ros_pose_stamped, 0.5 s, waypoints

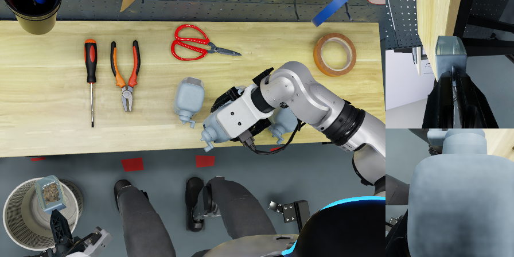R 231 8 153, -31 40 -86, 81 58 -1, 60. L 53 324 41, 86 34 -39, -34 -19 -92, 4. Camera 148 202 876, 10 -18 -98, 0 -98 18
right_pose: {position: {x: 0.2308, y: 0.0081, z: 0.1530}, orientation: {x: -0.441, y: -0.858, z: -0.114, w: 0.237}}
right_gripper: {position: 0.0600}
left_pose: {position: {x: 0.0532, y: 0.3243, z: 0.0411}, orientation: {x: -0.701, y: 0.451, z: -0.321, w: 0.451}}
left_gripper: {position: 0.0036}

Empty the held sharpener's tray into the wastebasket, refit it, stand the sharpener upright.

right_pose: {position: {x: 0.2308, y: 0.0081, z: 0.1530}, orientation: {x: -0.442, y: -0.858, z: -0.114, w: 0.236}}
right_gripper: {position: 0.0196}
left_pose: {position: {x: 0.0387, y: 0.3428, z: 0.0332}, orientation: {x: -0.726, y: 0.424, z: -0.276, w: 0.466}}
left_gripper: {position: 0.0000}
